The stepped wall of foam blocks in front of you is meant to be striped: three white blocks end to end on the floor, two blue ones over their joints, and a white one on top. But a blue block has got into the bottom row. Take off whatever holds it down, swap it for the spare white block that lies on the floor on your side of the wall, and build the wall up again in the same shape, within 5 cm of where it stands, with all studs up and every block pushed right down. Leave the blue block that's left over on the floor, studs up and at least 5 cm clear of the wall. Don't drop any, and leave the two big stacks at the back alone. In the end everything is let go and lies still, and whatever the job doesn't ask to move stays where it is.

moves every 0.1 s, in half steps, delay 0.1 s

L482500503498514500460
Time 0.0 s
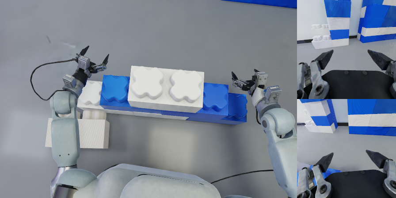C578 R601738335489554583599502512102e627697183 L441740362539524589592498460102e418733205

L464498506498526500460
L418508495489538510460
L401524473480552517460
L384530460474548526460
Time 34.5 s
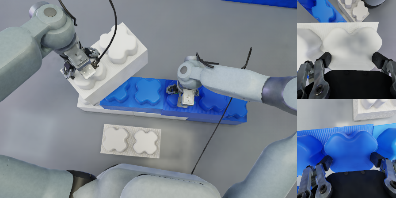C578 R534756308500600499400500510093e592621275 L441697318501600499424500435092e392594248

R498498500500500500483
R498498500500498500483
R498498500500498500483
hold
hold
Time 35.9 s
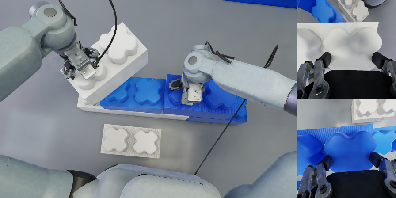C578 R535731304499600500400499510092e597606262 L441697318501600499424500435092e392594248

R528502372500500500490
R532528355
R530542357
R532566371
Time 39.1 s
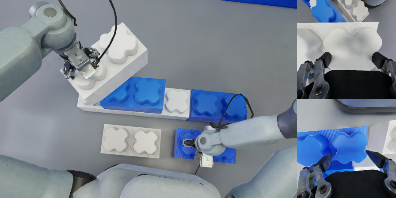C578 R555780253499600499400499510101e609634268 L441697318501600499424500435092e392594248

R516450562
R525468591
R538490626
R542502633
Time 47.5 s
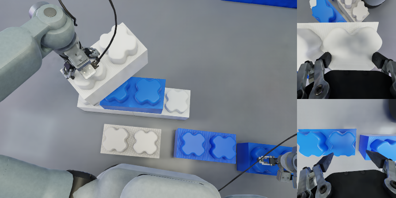C578 R632770236501600499400501500101e629609212 L441697318501600499424500435092e392594248

R356496523500466502500e501510530
R352504522500468502500e514532534
R351506520498472502500
R347506520499478504500
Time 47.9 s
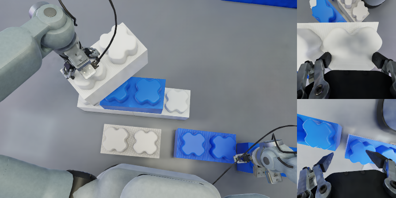C578 R604770241502600499402502478101e630612218 L441697318501600499424500435092e392594248

R350508522501482506500
R350508522501488506500
R351510520501494504500
R351510520501500504500
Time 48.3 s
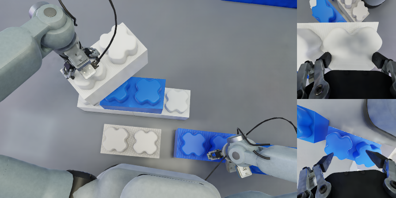C578 R576771246501600500405501470101e632629231 L441697318501600499424500435092e392594248

R351510518499504504500
R353510519500510502500
R356512525502518502500
R356512525501522504500
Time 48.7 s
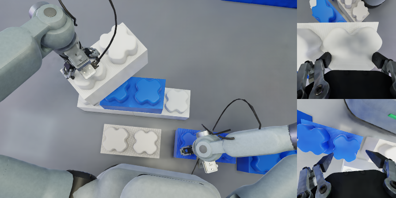C578 R547773249501600499402501478101e616643262 L441697318501600499424500435092e392594248

R356512527500526502500
R356510527502528502500e373558579
R354510527503528504500e373552565
R369510527502522502500
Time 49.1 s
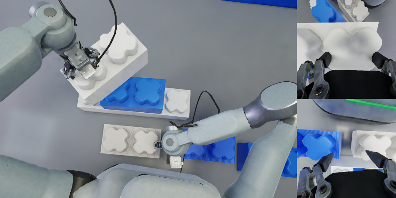C578 R518775252500600498400500498101e593657280 L441697318501600499424500435092e392594248

R375510528502520502500
R406508521502514502500
R436506516502506500500
R471504509
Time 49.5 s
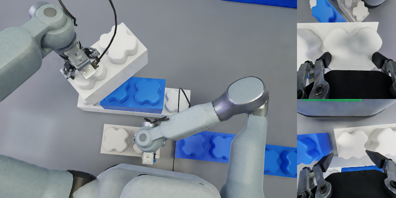C578 R496777256500600499400500509101e574665287 L441697318501600499424500435092e392594248

R489502508
R501502504
hold
R501500504
R501500504
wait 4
R499520496
R496538490500498500500
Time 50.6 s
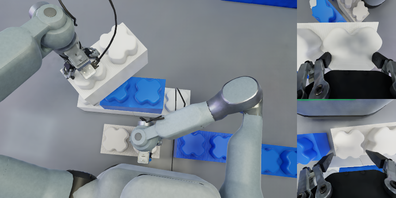C578 R494777257500600500400500510101e571667287 L441697318501600499424500435092e392594248

R498544490
R499542496
R502536498
R501530496
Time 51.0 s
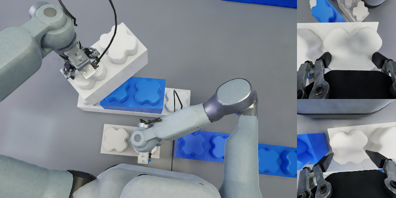C578 R494785256500600500400500509101e569671287 L441697318501600499424500435092e392594248

R499526496
R500528498
R500532498
R500534498
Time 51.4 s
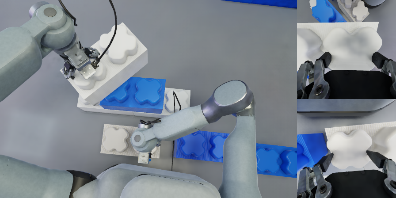C578 R494791256500600500400500509101e568674286 L441697318501600499424500435092e392594248

R499518496498498500474
R500502498498500500474
R500498500500500502480
R500500500500500502485
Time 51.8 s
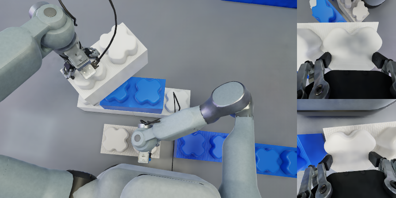C578 R494794256500600499400500509091e567676286 L441697318501600499424500435092e392594248

R500500498500500500485
R498500498500500500485e494494503
hold
hold
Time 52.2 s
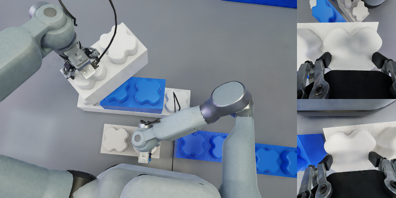C578 R494793256500600499400500509091e567676286 L441697318501600499424500435092e392594248

hold
hold
R502474500
R502448500
R511406506
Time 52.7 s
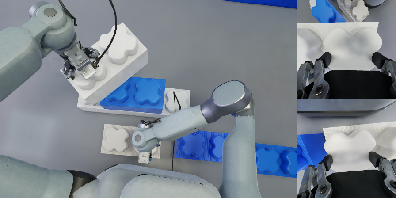C578 R494791256500600499400500509091e569673286 L441697318501600499424500435092e392594248

R522376511
R533364519502502502490
R538366522
R546370523
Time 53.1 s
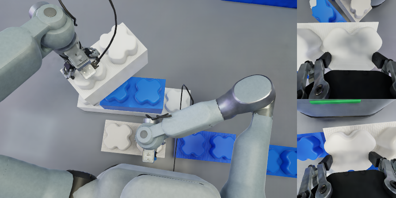C578 R501767258500600499401501511091e579657286 L441697318501600499424500435092e392594248

R550370524e577382463
R567382524502494502490e586376444
R580392530504490501490
R605422522502486502490
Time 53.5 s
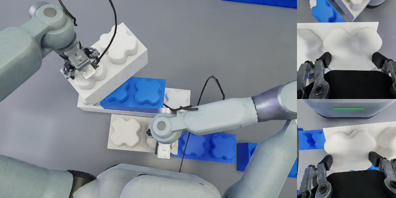C578 R513743262500600499400500508091e597637276 L441697318501600499424500435092e392594248

R619446520502480502490e620430377
R634470515500482500490e610444365
R637480521502484498490
R637490521500488498490
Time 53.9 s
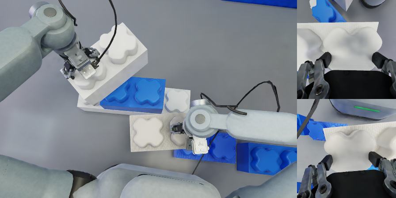C578 R538733267499600499400499493091e620626251 L441697318501600499424500435092e392594248

R633492519500492500490
R634496525e559522361
R633496531500502500490e533498377
R634498539500510500490
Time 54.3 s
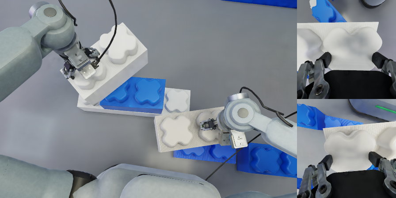C578 R566732271500600499401499485091e634627225 L441697318501600499424500435092e392594248

R635500545500518500490
R672500547499524494490e386296494
R703502557501534492490e409366500
R683524556501534494490e457450521
